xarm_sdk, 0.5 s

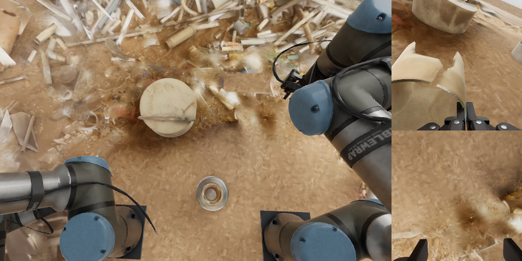R 381 -275 350, 0 0 -100, 46 89 0, 83. L 134 451 64, 48 -78 -40, -71 -61 34, 5. Camera 82 7 906, 34 4 -94, 4 -100 -2
right.set_servo_cartesian([380.6, -274.5, 349.7, -179.8, -0.2, 152.4])
right.set_gripper_position(807)
left.set_servo_cartesian([134.0, 451.0, 64.4, 139.2, -58.4, -12.8])
left.set_gripper_position(52)

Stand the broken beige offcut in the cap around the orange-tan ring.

right.set_servo_cartesian([380.8, -274.4, 350.0, -179.9, -0.2, 152.4])
right.set_gripper_position(810)
left.set_servo_cartesian([160.7, 411.3, 147.5, 140.5, -57.8, -15.1])
left.set_gripper_position(3)
